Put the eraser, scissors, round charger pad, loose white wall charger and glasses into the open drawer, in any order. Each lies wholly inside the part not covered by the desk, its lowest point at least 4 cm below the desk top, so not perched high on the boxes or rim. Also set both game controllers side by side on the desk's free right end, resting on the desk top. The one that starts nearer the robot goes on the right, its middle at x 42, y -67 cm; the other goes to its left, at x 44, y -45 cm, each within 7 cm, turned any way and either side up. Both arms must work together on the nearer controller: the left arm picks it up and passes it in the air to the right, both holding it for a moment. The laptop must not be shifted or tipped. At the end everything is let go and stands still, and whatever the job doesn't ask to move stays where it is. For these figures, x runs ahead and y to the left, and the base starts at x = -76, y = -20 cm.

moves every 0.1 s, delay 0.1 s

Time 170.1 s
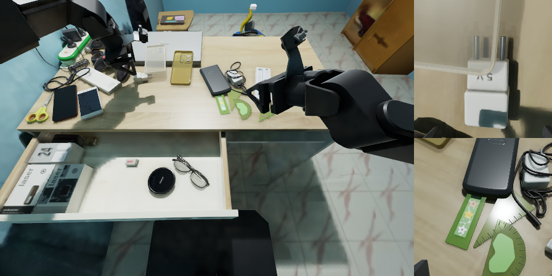C560 R536571325459557571587500550070e627550275 L437596373515598516524512404057e411521299

L494524508499495500500
L495522502
L498519501
L499514501
L499511500
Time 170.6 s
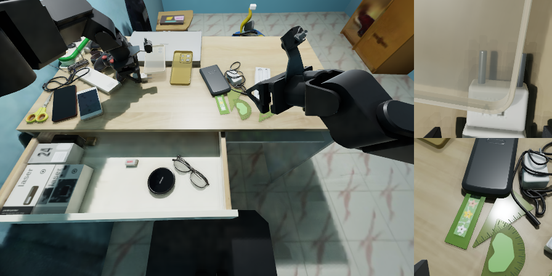C560 R536571325459557571587500550070e627550275 L437605375516597516528511405057e419525303

L497507499499500501460
L497503499499500501460
L499501501500499501473
L500500501500499501482
L500500500500500500482
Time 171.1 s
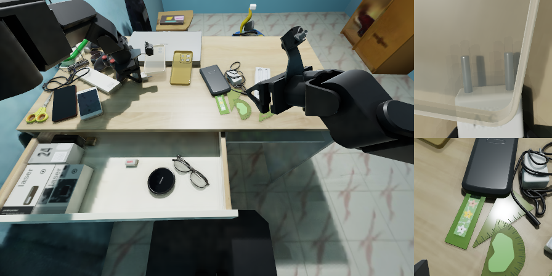C560 R536571325459557571587500550070e627550275 L436607375514598516529511405034e420526303

L501501499500501500482
L499501491
L499500482
L499501475
L496502475
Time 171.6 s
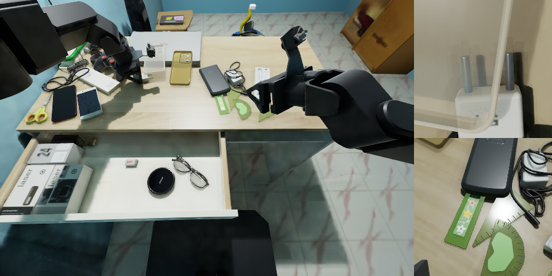C560 R536571325459557571587500550070e627550275 L437607371512598516528512405034e415526301

L500491483e476503484
L502480491e483498489
L504467495501499496490
L501458494
L500456490503500499490
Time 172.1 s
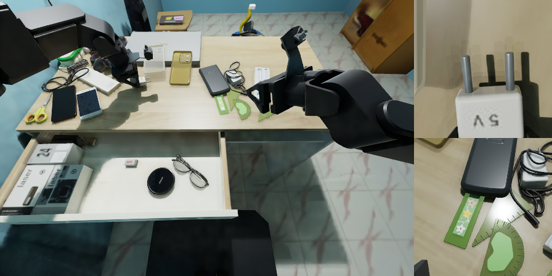C560 R536571325459557571587500550070e627550275 L438602363513599511528507404034e406526295

L504454490504500499490
L505469493504501498490
L503483499503502498490
L498489503
L496489504
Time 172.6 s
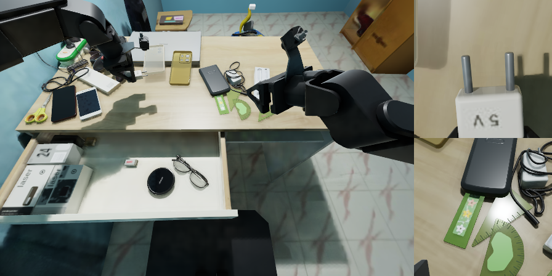C560 R536571325459557571587500550070e627550275 L440593359514598512527508404034e400522291

L496489505
L496489505
L496490504
L497493503
L497498501
hold
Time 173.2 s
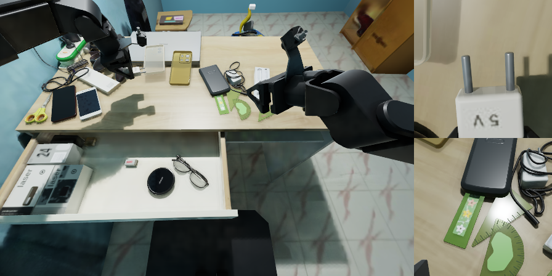C560 R536571325459557571587500550070e627550275 L439590360514598514528510404034e399521289

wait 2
L504501486
L507502471
L509503468
L512507466499503499490
L515508464
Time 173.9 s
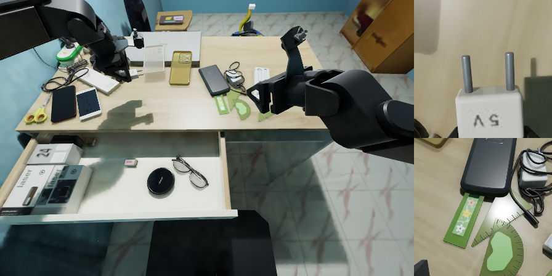C560 R535571325459557571587500550070e627550275 L440587353513597518531513406034e393520283

L515512455497503500490
L514514454497503500490
L516513454497503499490
L513512455497503500490e486513481
L513512455497502500490e487513481
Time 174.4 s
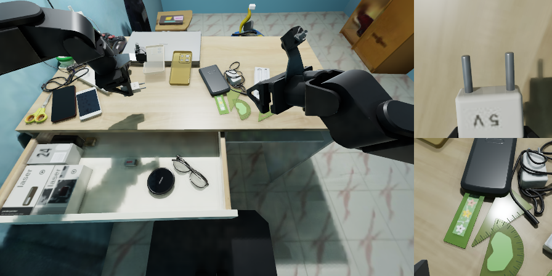C560 R536571325459557571587500550070e627550275 L444589335513598518530513405034e385522275

L514511455498502499490
L513510456498503500490
L512511456498503500490
L512512455498503500490
L512512454497502500490
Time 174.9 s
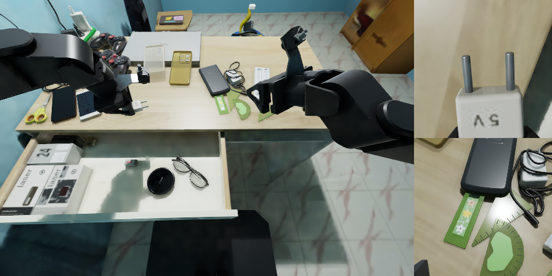C560 R536571325459557571587500550070e627550275 L449590318514597518530514406034e381525267

L511519456497502500490
L511526458497503500490
L509530458495502500490
L506535467495502500490
L505540475496502500490
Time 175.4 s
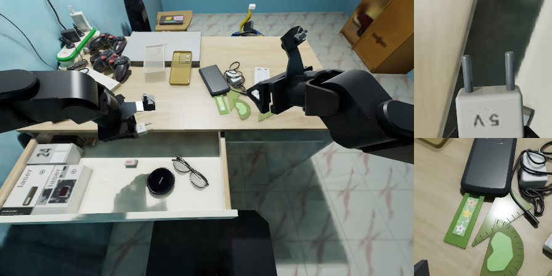C560 R536571325459557571587500550070e627550275 L453598305514597519529515405034e379529263

L503543479496500501490
L503545482496501500490
L505546488496502500490e508528505
L503546491495501501490e509529506
L505543492496500500490
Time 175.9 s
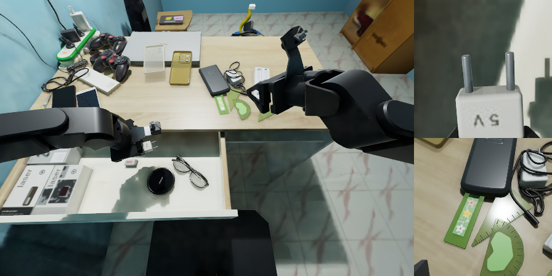C560 R536571325459557571587500550070e627550275 L453617300514598517529512405034e380536264

L503539496
L504533493497500500490
L504527490496501500490
L504517491497501500514
L504512491497501500514
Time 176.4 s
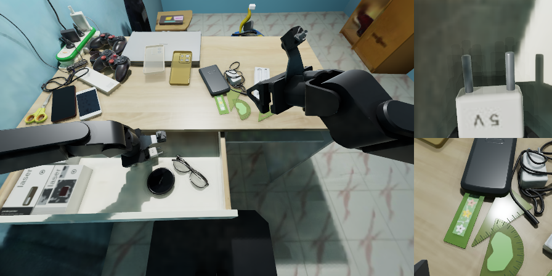C560 R536571325459557571587500550070e627550275 L453626302514597518530514406035e382542265

L505511490497502500512
L505511490497501500500
L505510490497501500500
L505510489497502500500
L504508492
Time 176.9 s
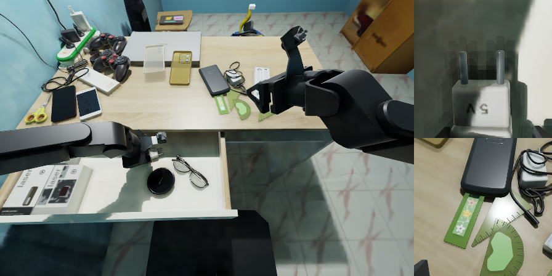C560 R536571325459557571587500550070e627550275 L453627301514598517529512405046e383543265

L501487496
L501468498
L503448500
L499435509504499499500
L494434511505497499500
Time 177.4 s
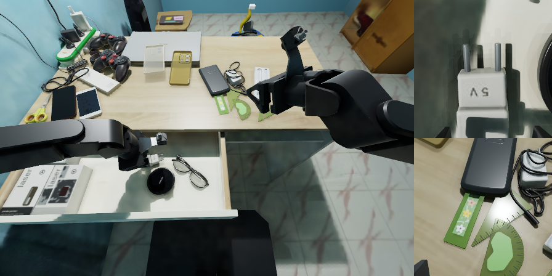C560 R536571325459557571587500550070e627550275 L454615297512599511529507405046e381539263

L492438509504497498500e486475480
L479454511504492499505e485478473
L469469515505487499505
L467479512502487500500
L465483514502486500500
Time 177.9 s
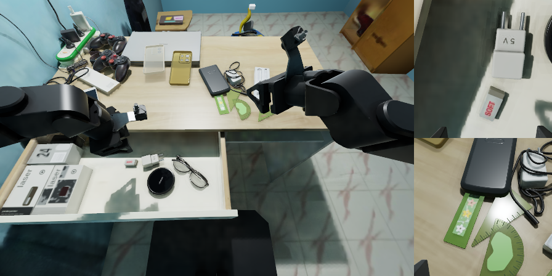C560 R536571325459557571587500550070e627550275 L445598299513598513541507409050e375529254

L463485518503484500500
L463488515502485500500
L462487515502485500507
L461486516503483500507
L463486516503484500500
